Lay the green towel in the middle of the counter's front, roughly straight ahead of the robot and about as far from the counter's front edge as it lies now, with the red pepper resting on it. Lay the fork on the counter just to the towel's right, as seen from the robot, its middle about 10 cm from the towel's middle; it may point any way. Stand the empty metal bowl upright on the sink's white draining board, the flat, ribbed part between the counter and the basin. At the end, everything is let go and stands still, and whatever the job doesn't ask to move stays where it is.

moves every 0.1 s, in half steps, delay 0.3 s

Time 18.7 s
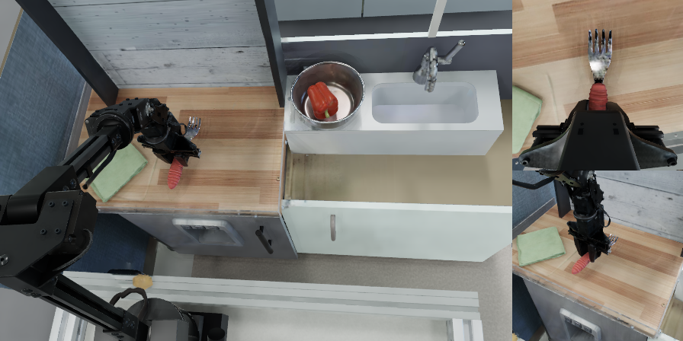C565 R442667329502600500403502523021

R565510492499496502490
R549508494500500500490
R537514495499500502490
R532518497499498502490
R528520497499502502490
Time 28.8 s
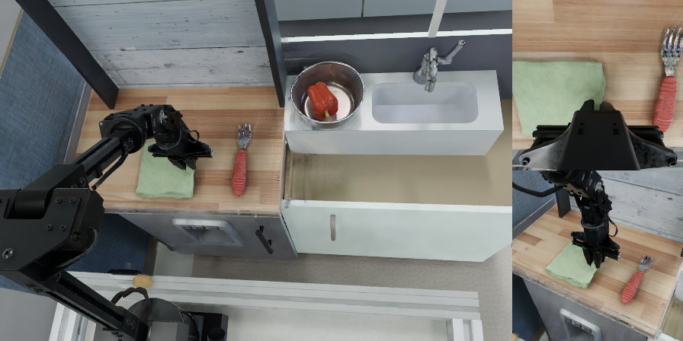C565 R445670328502600500400502506009

R518508499
R513512499
R513514499
R515516500
R517516501
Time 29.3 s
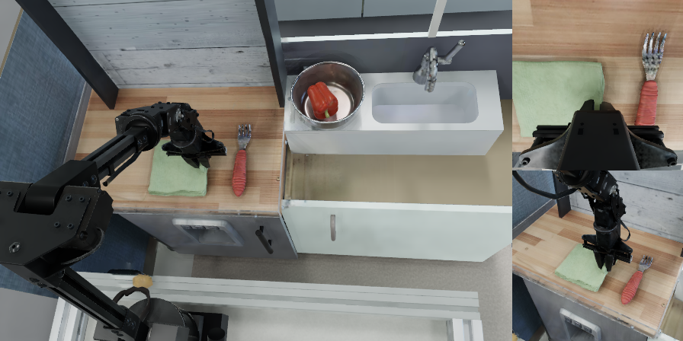C565 R450671329502600500400502506009

R513512499
R507508499499504502518
R504506500499502502518
R504506500499502502513
R504506500
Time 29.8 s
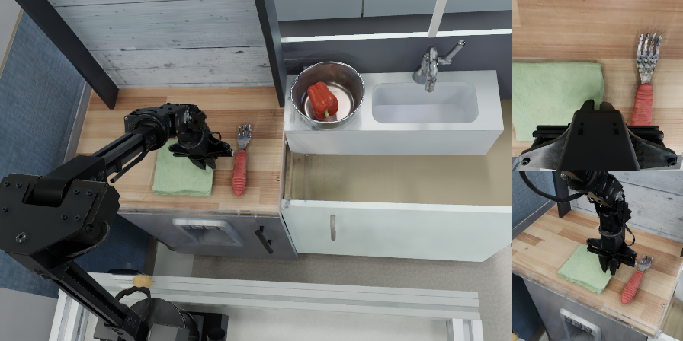C565 R452673329502600500400502506010

R503508497
R503506499
hold
hold
hold
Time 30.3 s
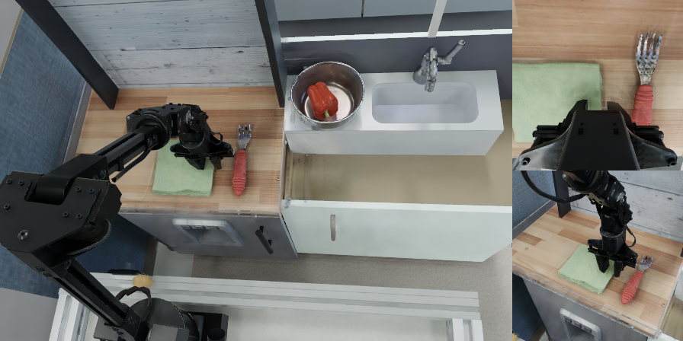C565 R452673329502600499400502506025

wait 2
R500486500
R500474500
R516458507502498501500
R534444511502496501500
R551450514503494499525
R561460516504490500525
R566466514503490499513
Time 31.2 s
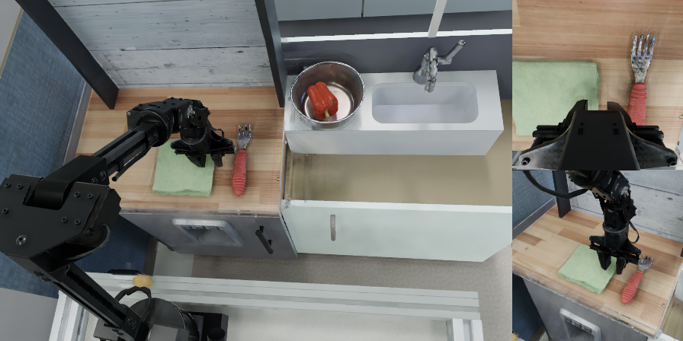C565 R454669329501600498400501504025

R567468513500492500500
R564468514500490500500
R564472514500490500500
R567474513498490499500
R567476513498490499500
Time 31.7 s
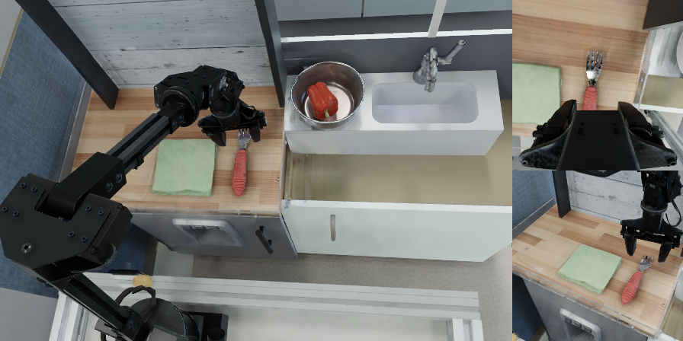C565 R469659334502600501400502493049

R567484513498490499500
R567490513498490499500
R566494519498490499500
R562500523497490501500
R539502515497494501500
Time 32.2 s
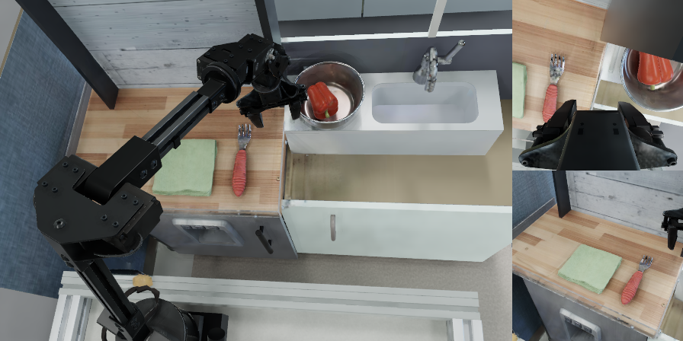C565 R485653338502600501402502482049

R528502517497496501500
R523500526497492501500
R524502529498492499500
R518504519
R509508513498496499500
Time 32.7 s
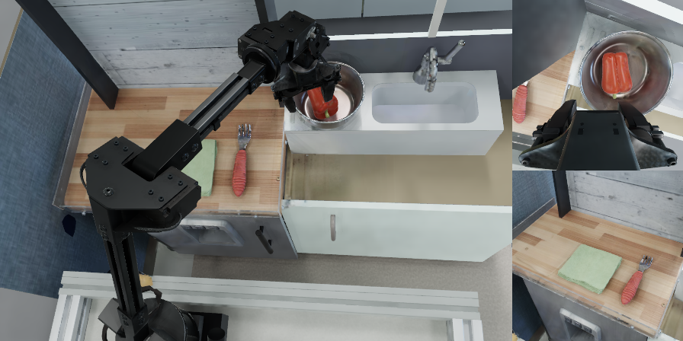C565 R497652344502600501403502474049

R506510511498494499500
R505512509
R503512508497496501500
R501510507
R502508510498496499500
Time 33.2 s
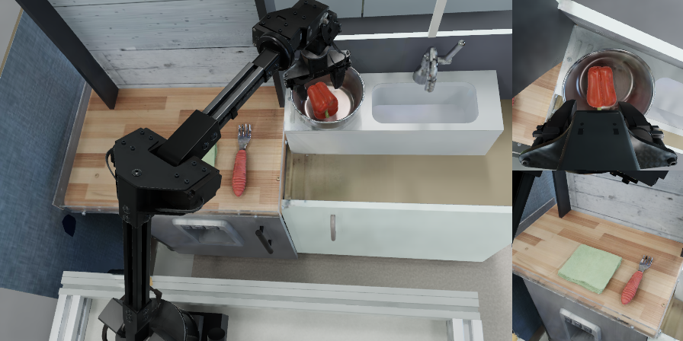C565 R500653349502600502404502470049

R500510509
R498506505
R497502501
R497498501
R496498500
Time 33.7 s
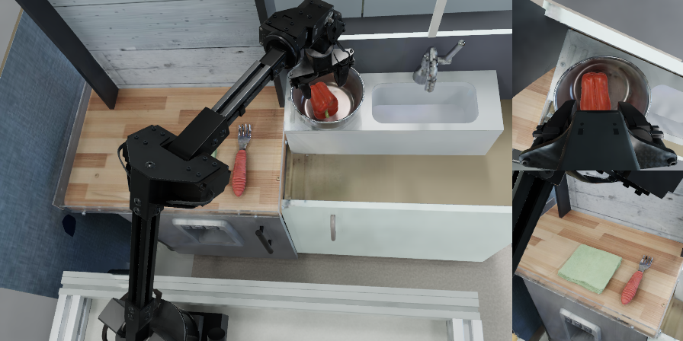C565 R502656351502600501405502469049

R496500500
R496498500
R496498500
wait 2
R496518498
R494534495500504500500
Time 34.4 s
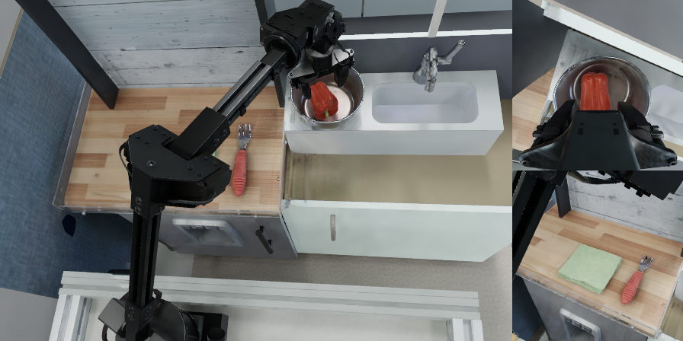C565 R502656351502600501405502469049

R495538496
R495540498
R497530501
R498526499
R496516500500502500460
R496508500500502500460
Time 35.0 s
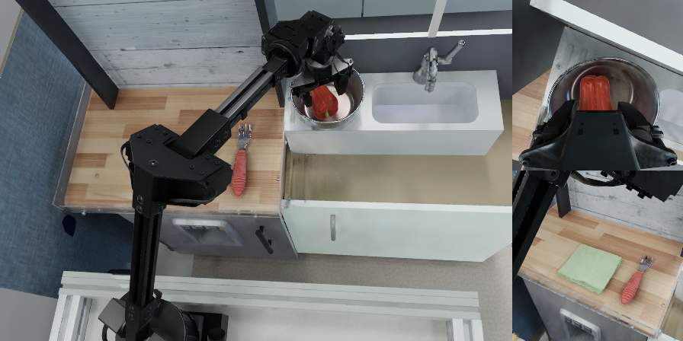C565 R502662351502600501405503469049

R498504499500502500462
R498506499500502500463
R497504501500502500463
R498504499498500499463
R498484499
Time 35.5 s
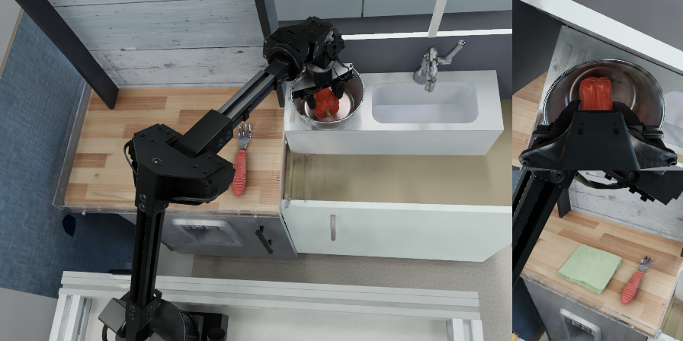C565 R502664351502600501405503469038

R497462501
R498444504
R498440504
R501432507
R500434504
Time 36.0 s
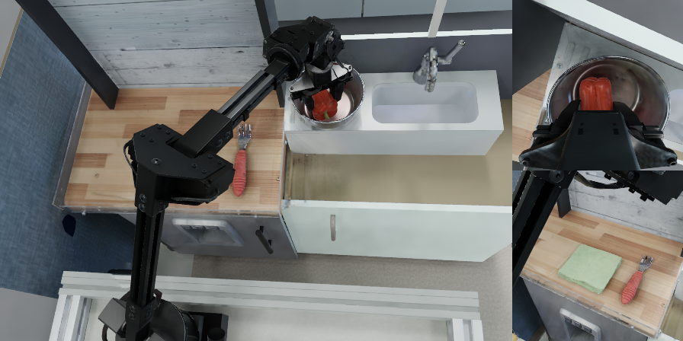C565 R501663350500600498405500470038

R500458504
R502478505
R501488503
R499490502
R499490502
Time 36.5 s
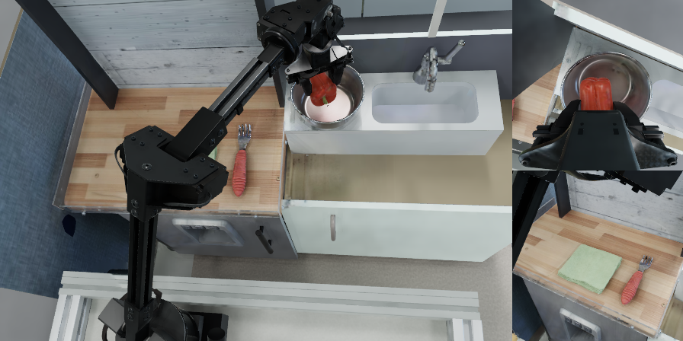C565 R501652350500600500405500470038

R500492500
R502494501
R500496500
hold
hold
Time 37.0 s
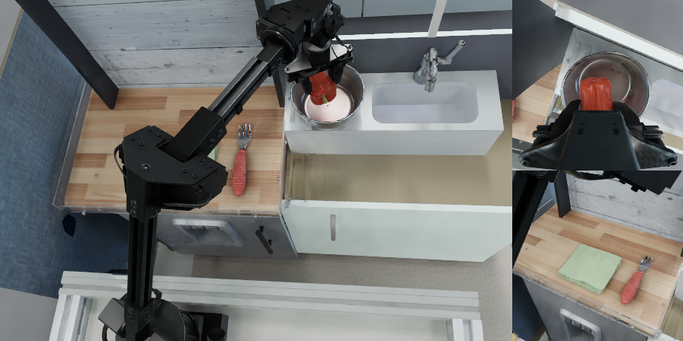C565 R501651350501600500405501470038

hold
hold
R488492479
R474486460
R460486451
R451494454
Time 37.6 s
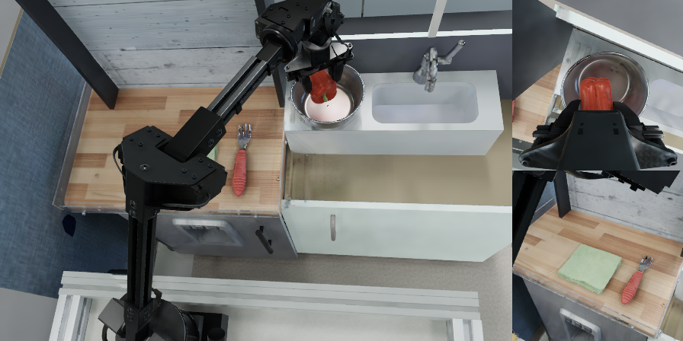C565 R500650349501600499405501470038

R439500464
R435502475
R430508484
R428512489
R429518492
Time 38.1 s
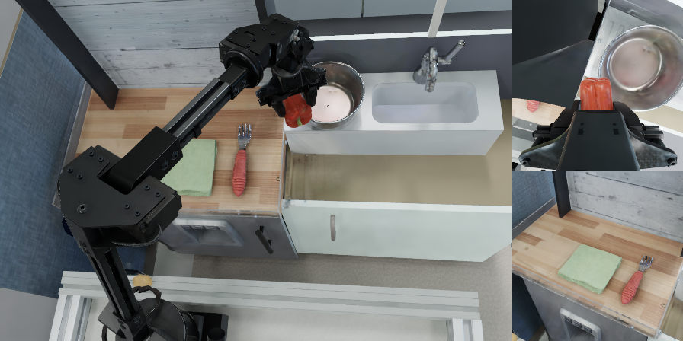C565 R489649339501600499404501471038

R430520490
R430522490
R428522489
R427522491
R430522490
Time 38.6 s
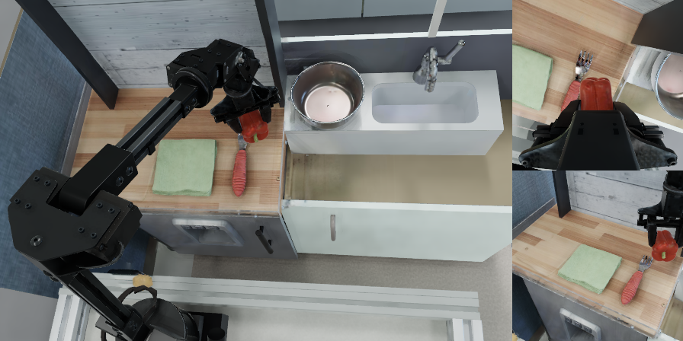C565 R472653336501600500404501471038

R430522490
R428522489
R430522490
R438520492
R455514493
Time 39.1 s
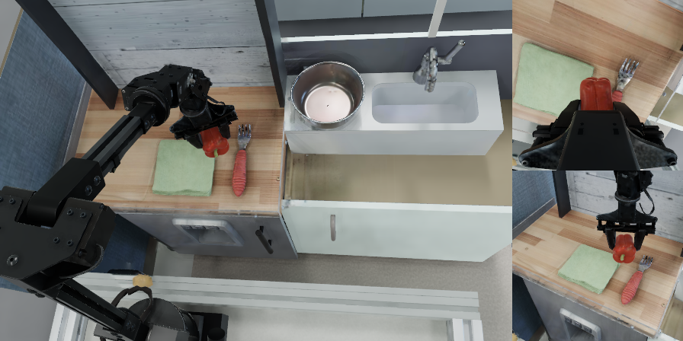C565 R455659333501600500404501471038

R468518494
R476522496
R478522495
R482522496
R485520495
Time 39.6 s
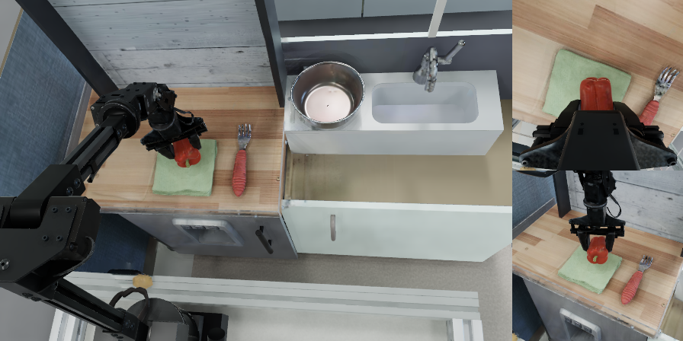C565 R443663332501600501405501470038

R491516496
R495516498
R496518498
R496522498
R497522497
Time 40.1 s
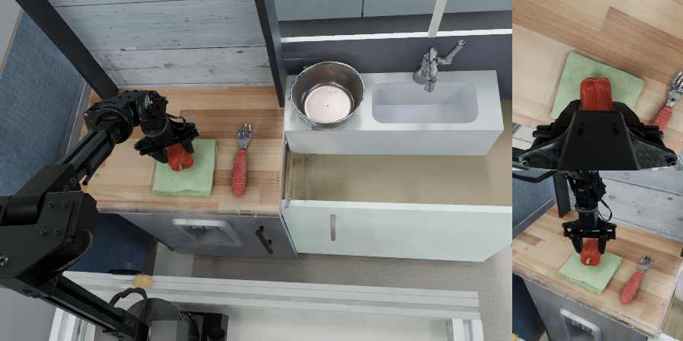C565 R440665331501600502405502470038

R497516497499502502519
R497510497499502502519
R499508497499502502516
R499508497
R499508497
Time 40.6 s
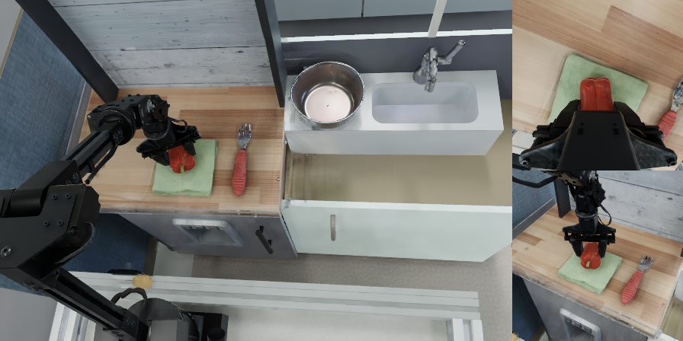C565 R440668331501600502405502469046

R501506498
hold
hold
hold
hold
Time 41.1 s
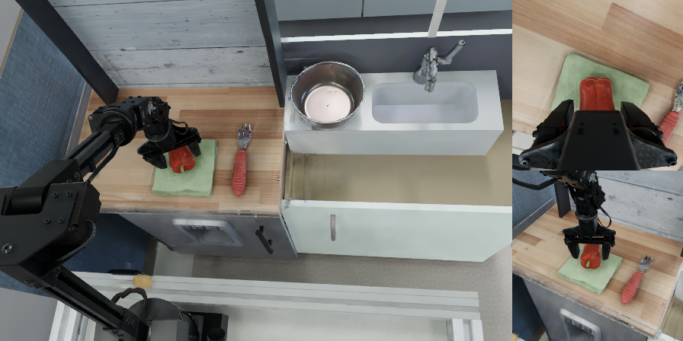C565 R440669331501600502405502469055

hold
R500478500
R500456500
R500444500
R501434503
R501434498
R500436491
R499442482
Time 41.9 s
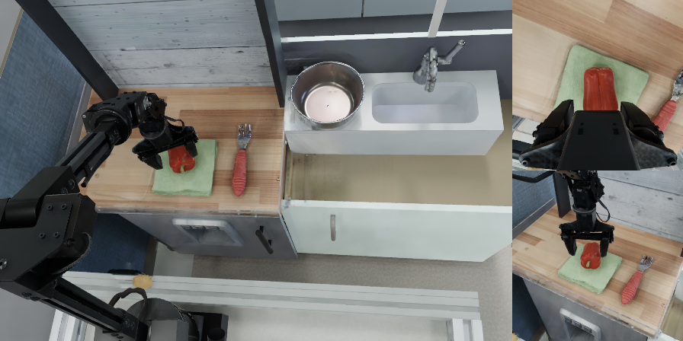C565 R440663329501600498405500469055

R499444478
R498466484
R500484496
R498494499
R498494499
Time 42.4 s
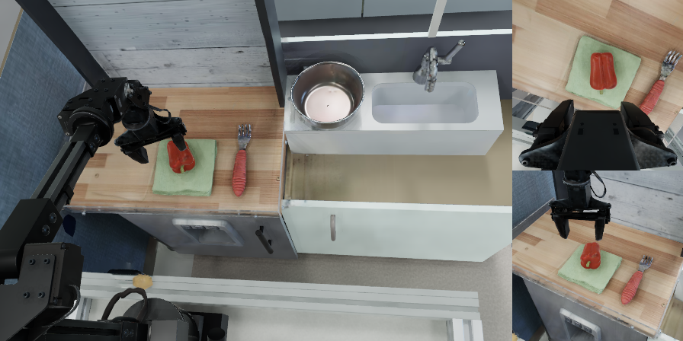C565 R439650326500600500404500471055

R497494501
R500494500
R500496500
hold
hold
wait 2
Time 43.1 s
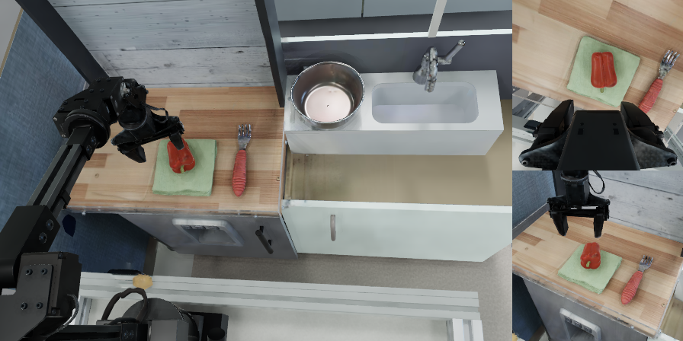C565 R439649326500600501404500471055

hold
hold
hold
hold
hold
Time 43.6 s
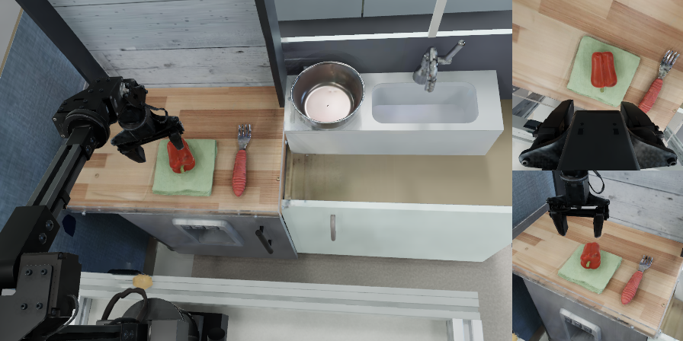C565 R439649326500600501404500471055

hold
hold
hold
hold
hold
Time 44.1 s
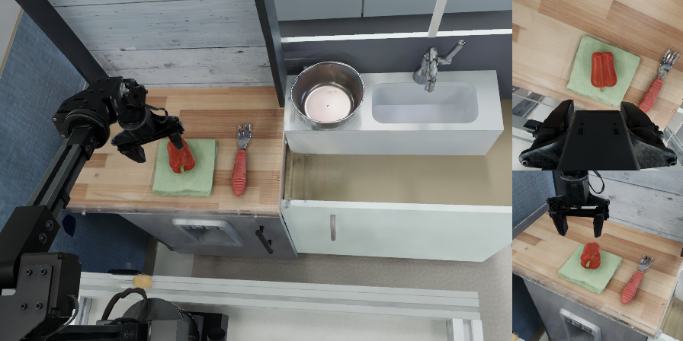C565 R439649326500600501404500471055

done
